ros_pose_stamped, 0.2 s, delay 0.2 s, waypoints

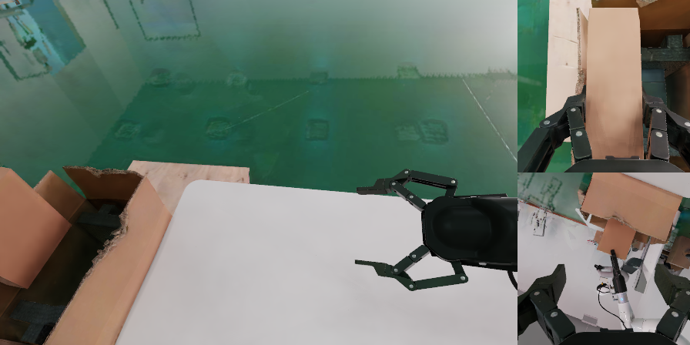R 434 -10 354, 7 92 -38, -94 -7 -34, 94. L 354 693 323, 54 14 -83, 6 -99 -13, 51. Camera 229 39 700, 61 24 -76, 25 -96 -11
right_pose: {position: {x: 0.4335, y: -0.0103, z: 0.3538}, orientation: {x: -0.668, y: 0.492, z: 0.294, w: 0.475}}
right_gripper: {position: 0.0937}
left_pose: {position: {x: 0.3544, y: 0.6930, z: 0.3226}, orientation: {x: -0.957, y: -0.012, z: -0.281, w: 0.069}}
left_gripper: {position: 0.0514}

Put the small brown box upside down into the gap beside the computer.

right_pose: {position: {x: 0.4333, y: -0.0102, z: 0.3535}, orientation: {x: -0.666, y: 0.494, z: 0.298, w: 0.474}}
right_gripper: {position: 0.0946}
left_pose: {position: {x: 0.3551, y: 0.6955, z: 0.3133}, orientation: {x: -0.956, y: -0.011, z: -0.284, w: 0.071}}
left_gripper: {position: 0.0104}
